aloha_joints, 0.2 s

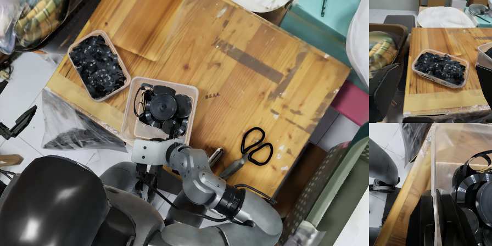R joints -37 -48 50 -50 8 53 41, 148 0 79, 3 66 -75, 98 12 15, 4. L joints 11 18 79 -40 -24 49 -83, 154 284 196, 90 -35 -25, -36 -93 4, 82. Camera 186 -147 905, 4 11 -99, 31 -95 -9
[0.200, 0.317, 1.373, -0.698, -0.415, 0.853, -1.450, 1.00, -0.638, -0.832, 0.873, -0.871, 0.135, 0.931, 0.709, 0.04]

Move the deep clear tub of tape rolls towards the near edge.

[0.200, 0.317, 1.373, -0.698, -0.415, 0.853, -1.450, 1.00, -0.643, -0.828, 0.832, -0.830, 0.155, 0.923, 0.715, 0.00]
